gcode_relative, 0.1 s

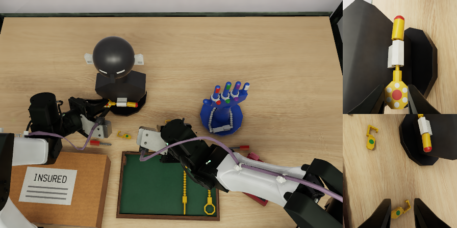R 301 19 78, 60 48 -65, 79 -20 58, 24. L 389 178 57, 60 -68 -41, -56 0 -83, 25. Camera 6 -1 871, 40 -1 -92, -1 -100 1

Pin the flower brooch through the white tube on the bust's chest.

T1 G91 G1 X-5.2 Y-8.7 Z0.7 A-0.6 B2.1 C-1.5 S23.8
T2 G91 G1 X-1.3 Y-1.7 Z-0.4 A-0.1 B0.7 C1.4 S12.5
